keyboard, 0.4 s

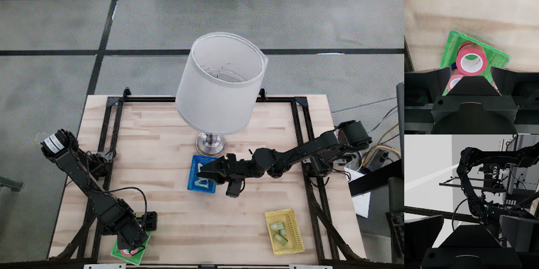R -9 738 219, -98 -16 -11, -16 98 6, 79. L -259 964 73, 0 99 -13, 100 1 9, 66. Camera 1052, -1 91 42, 100 1 0

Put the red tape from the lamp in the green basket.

L> a4 r10 w6 z13
